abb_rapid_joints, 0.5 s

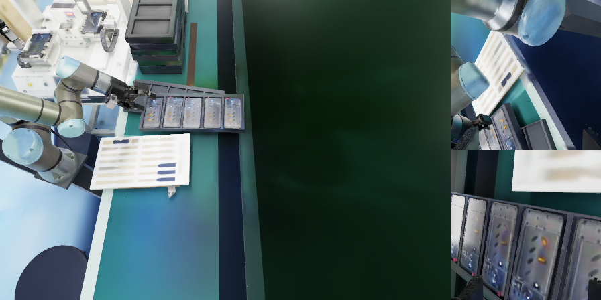R joints 37 -93 149 -189 -101 -83, 339 -557 120, 26 -65 -71, -34 63 -70, 88. L joints 54 -97 116 -125 -138 -20, 335 -72 291, -29 -71 -65, 24 60 -76, 88. Camera -120 -1033 915, 40 12 -91, 31 -95 1
T_ROB_R: MoveAbsJ [37.4,-93.5,148.6,-189.4,-100.9,-83.2], vmax, fine, tool0;
T_ROB_R: g_MoveTo 87.6;
T_ROB_L: MoveAbsJ [54.5,-97.5,116.0,-124.6,-138.5,-20.0], vmax, fine, tool0;
T_ROB_L: g_MoveTo 87.6;

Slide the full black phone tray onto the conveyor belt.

T_ROB_R: MoveAbsJ [42.1,-91.8,152.5,-197.0,-105.7,-77.7], vmax, fine, tool0;
T_ROB_L: MoveAbsJ [54.9,-97.8,116.0,-124.0,-138.6,-19.4], vmax, fine, tool0;
